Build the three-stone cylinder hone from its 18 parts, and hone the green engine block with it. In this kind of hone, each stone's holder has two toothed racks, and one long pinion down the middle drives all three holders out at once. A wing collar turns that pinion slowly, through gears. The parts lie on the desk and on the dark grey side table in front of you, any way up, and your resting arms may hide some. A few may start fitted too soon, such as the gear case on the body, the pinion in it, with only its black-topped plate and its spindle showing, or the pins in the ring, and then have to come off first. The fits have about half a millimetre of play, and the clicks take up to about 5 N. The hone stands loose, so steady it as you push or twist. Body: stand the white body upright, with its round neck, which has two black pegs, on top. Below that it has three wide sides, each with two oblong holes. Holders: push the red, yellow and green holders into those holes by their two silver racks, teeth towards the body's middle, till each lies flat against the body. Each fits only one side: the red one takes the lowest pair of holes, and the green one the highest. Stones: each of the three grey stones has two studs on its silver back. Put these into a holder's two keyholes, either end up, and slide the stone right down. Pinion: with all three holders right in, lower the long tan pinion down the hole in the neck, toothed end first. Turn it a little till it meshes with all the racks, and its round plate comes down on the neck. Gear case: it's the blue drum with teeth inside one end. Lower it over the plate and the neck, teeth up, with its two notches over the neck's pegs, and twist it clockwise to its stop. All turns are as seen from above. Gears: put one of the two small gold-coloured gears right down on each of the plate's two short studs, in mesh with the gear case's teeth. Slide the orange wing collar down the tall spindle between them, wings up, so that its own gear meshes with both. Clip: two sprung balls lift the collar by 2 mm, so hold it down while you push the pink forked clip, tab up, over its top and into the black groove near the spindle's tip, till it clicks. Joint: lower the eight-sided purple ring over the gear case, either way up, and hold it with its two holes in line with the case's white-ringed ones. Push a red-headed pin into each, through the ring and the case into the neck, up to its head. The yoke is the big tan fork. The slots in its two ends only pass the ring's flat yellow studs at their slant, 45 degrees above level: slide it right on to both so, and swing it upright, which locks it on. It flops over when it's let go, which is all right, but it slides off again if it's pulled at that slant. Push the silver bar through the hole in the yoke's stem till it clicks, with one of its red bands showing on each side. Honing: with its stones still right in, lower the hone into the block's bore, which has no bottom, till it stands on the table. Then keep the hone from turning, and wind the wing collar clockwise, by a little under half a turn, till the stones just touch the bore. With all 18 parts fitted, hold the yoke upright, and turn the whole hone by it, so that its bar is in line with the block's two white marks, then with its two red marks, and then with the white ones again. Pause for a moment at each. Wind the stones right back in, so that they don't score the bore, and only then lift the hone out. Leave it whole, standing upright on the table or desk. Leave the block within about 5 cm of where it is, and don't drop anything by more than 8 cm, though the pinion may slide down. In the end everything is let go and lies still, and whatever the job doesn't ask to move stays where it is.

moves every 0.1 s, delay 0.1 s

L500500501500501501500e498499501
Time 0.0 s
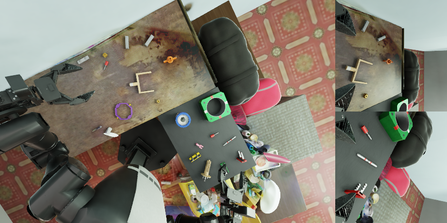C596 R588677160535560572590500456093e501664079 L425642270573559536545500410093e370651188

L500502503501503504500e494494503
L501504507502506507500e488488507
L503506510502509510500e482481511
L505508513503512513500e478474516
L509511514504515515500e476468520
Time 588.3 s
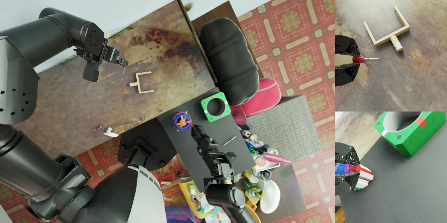C596 R535684212472582549459536416014e580605103 L446688292522597492409523534013e418561250

L515495497500498496490
L515496498500498496490
L515496498500497497490
L515496498500497497490
L515495498500498497490
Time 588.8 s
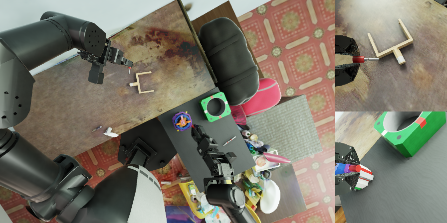C596 R535684212472582549459536416014e580605103 L453685291528596493409528530013e417559249

L515495497499498497490
L516495497499497497490
L515496498500497497490
L515496498500498497490
L515495497500497497490
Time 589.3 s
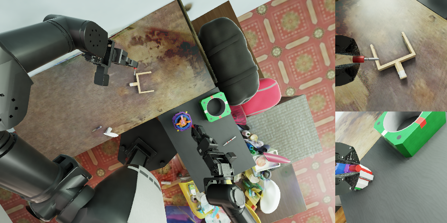C596 R535684212472582549459536416014e580605103 L460683290533594493409534525013e417558249

L515495498500497497490
L515495497499498497490
L515495497499497497490
L515495497500497497490
L514495497500497497490
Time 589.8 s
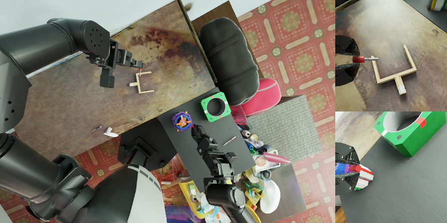C596 R535684212472582549459536416014e580605103 L467681288538592494410539520013e417557248

L515495497499497497490
L515495497499497498490
L515495497499497498490
L515494497500497497490
L514494498500496497490
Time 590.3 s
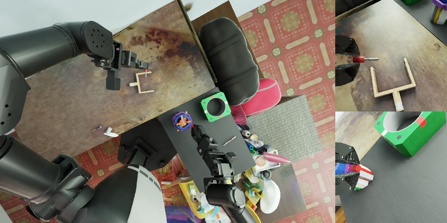C596 R535684212472582549459536416014e580605103 L474678287543590495411543514013e418556247

L514494496499496497490
L514495496499496498490
L514495496499496498490
L515494496499496497490
L514494497498496497490
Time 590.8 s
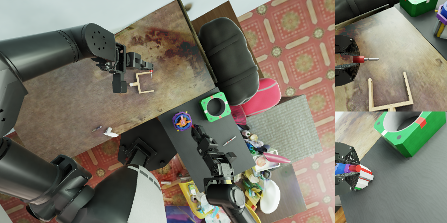C596 R535684212472582549459536416014e580605103 L481676285548588497412548506013e418554246

L514494496498496498490
L514494496499496498490
L511496497499497498490
L510496497499497498490
L512495496498495498490
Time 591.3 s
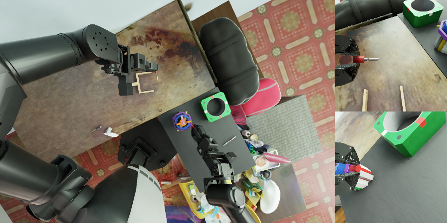C596 R535684212472582549459536416014e580605103 L487673283552586499414552498013e418553245

L514495494498495498490
L514494495498495498490
L514494494498495498490
L514494495498495498490
L509497496499497499490
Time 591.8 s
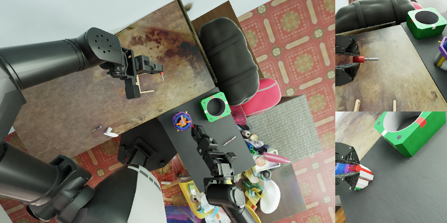C596 R535684212472582549459536416014e580605103 L494671281555584501417555487013e419551244

L509497495498496499490
L511496493497494498490
L513495492497494498490
L513495491496493499490
L511495492497494499490
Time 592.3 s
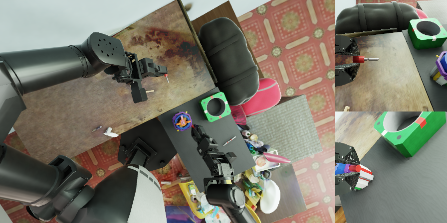C596 R535684212472582549459536416014e580605103 L499669278557582503421556476013e420550243

L510496491496494499490
L510498489495492500490
L510498488495492500490
L509498487496493500490
L507499488495493501490
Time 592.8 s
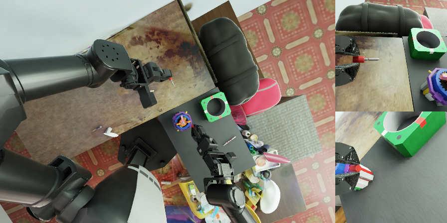C596 R535684212472582549459536416014e580605103 L504667274557582504426554461013e422547242

L506500485494492501490
L505501485494492501490
L504501486495494501490
L502502487496494502490
L500503485495494502490
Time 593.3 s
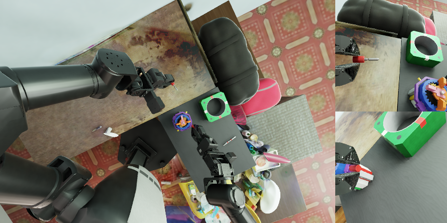C596 R535684212472582549459536416014e580605103 L506668268555583505432548445013e423545240

L500504483494494502490
L499504485495494503490
L500503488496496502490
L499503488496496502490
L497505487496495503490
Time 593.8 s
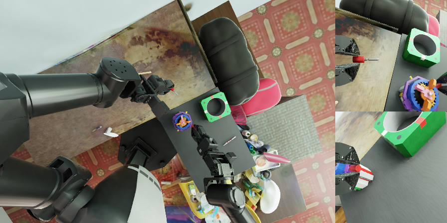C596 R535684212472582549459536416014e580605103 L505670261552586503437541434013e426544238

L497505484495496503490
L497504484495496503490
L497504486495495503490
L498503489497497502490
L497504489497498502490
